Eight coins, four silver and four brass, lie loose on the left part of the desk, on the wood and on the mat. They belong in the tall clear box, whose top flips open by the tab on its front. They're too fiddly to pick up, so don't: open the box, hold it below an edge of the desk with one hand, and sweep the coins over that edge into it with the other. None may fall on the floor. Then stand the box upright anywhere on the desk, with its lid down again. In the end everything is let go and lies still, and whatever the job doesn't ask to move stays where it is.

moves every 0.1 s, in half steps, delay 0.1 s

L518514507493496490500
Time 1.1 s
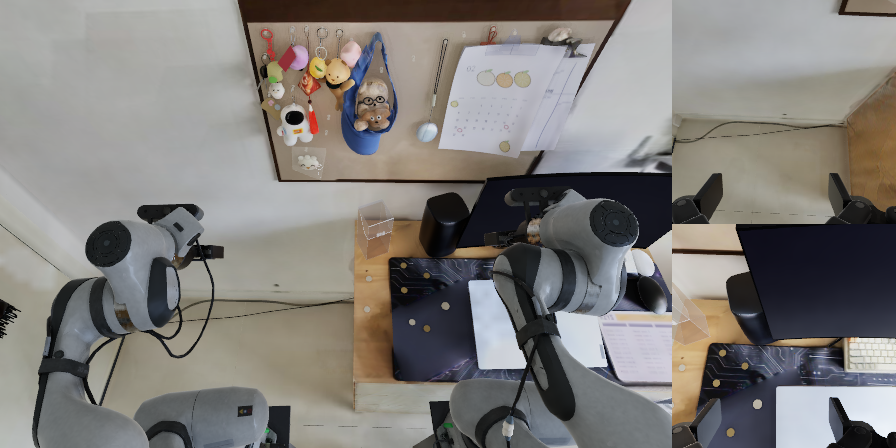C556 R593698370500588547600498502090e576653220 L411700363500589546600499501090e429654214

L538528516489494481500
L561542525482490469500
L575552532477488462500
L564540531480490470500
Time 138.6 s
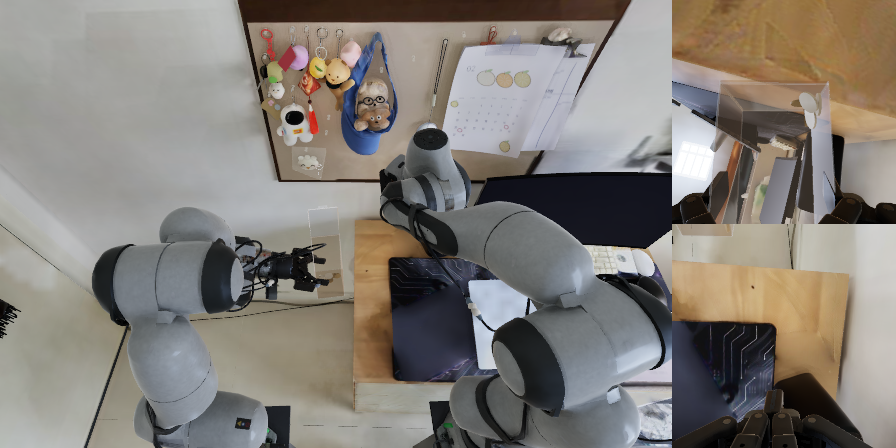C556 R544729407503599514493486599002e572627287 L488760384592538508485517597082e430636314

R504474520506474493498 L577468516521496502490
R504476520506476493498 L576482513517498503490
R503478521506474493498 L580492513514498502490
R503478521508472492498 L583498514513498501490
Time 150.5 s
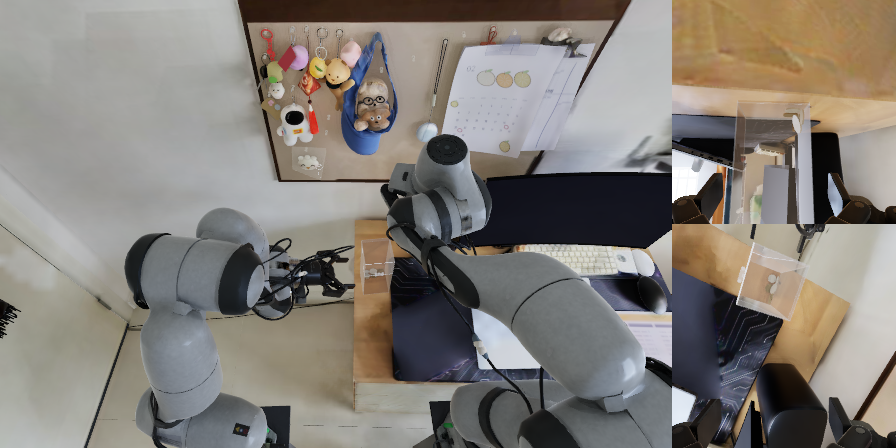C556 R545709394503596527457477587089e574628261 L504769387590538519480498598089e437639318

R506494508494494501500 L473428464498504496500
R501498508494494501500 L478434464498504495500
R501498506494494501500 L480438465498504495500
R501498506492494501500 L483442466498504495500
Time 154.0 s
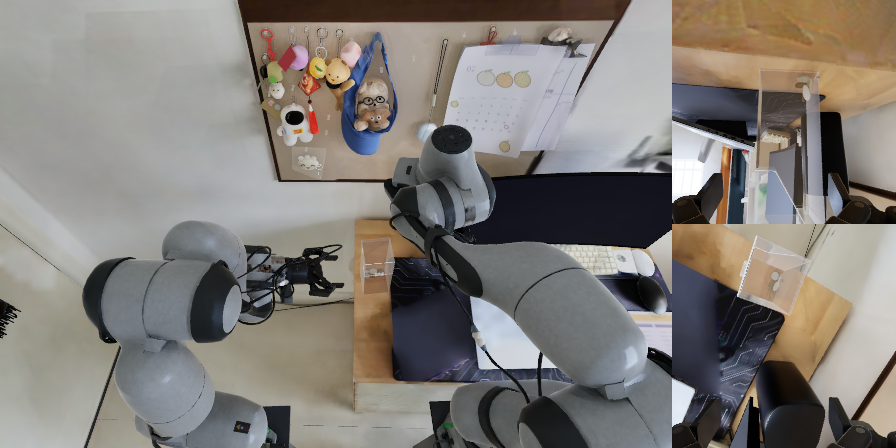C556 R546708396502597524455480587089e575628264 L497757381591537518481500598089e432632305

R497500497
R496500495
R497500497
R497500497
hold
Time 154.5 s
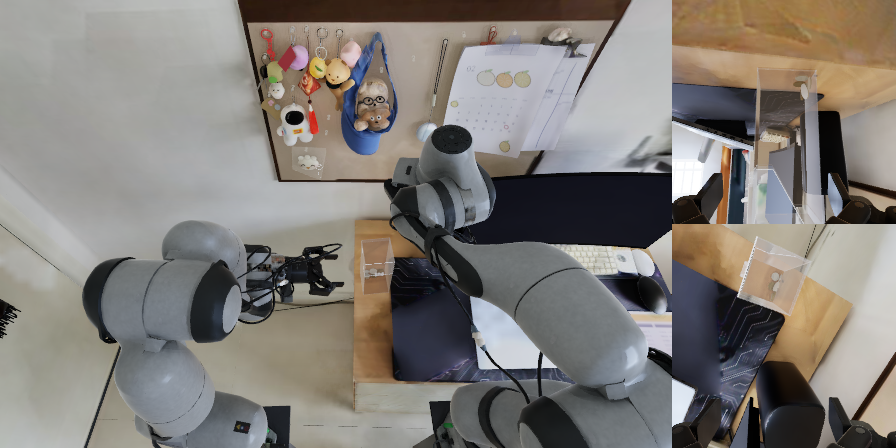C556 R546708396502597524455480587089e575628264 L497757381591537518481499598089e432632305

hold
hold
hold
hold
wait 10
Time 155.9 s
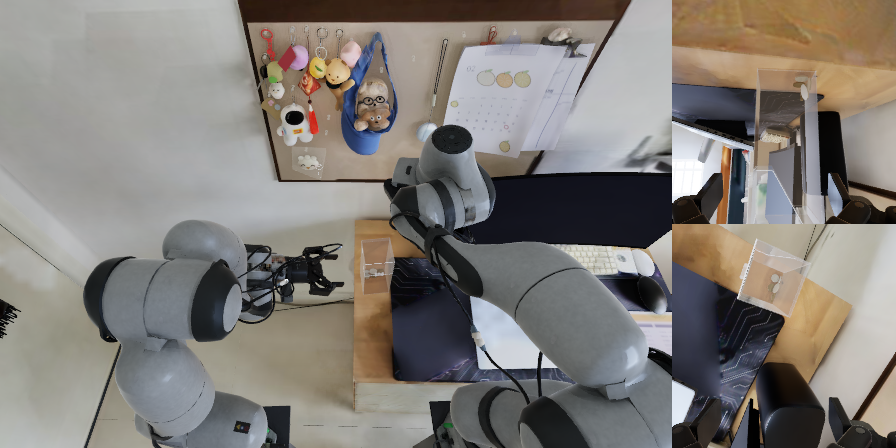C556 R546708396502597524455479587089e575628264 L497757382591537518481500598089e432632305

hold
hold
hold
hold
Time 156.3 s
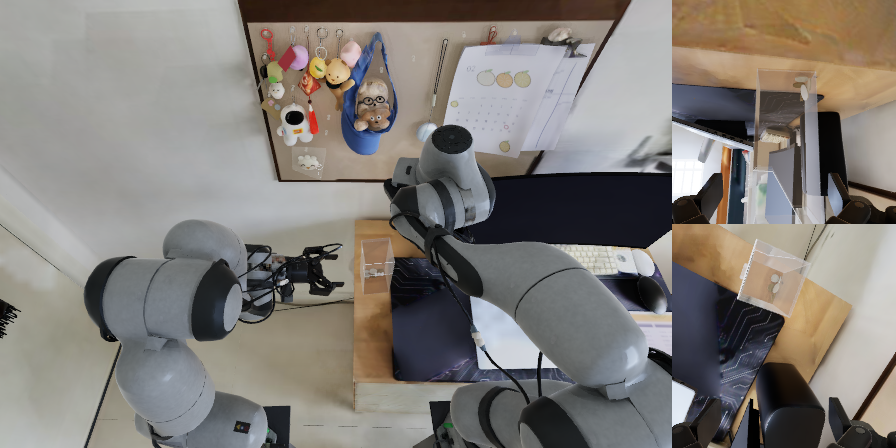C556 R546708396502597524455479587089e575628264 L497757382591537518481500598089e432632305

done
